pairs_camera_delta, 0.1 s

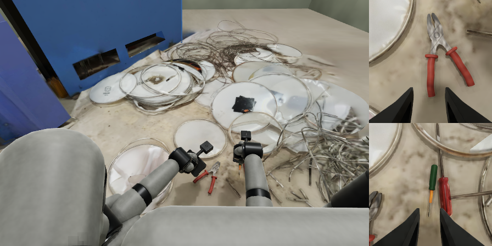R 281 164 800, 19 27 94, 98 5 -21, 23. L 68 199 765, 40 38 83, 61 57 -55, 35. Base. Camera 817, 0 -70 -71

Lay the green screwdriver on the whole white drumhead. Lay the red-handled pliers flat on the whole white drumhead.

R: position x=+0 y=+10 z=+10 rotation rx=+0.0 ry=+0.0 rz=-0.1 grip=+1 | L: position x=+0 y=+10 z=+10 rotation rx=+0.0 ry=-0.1 rz=+0.0 grip=-1 | base forward=+0 left=+0 turn_left=+0.0
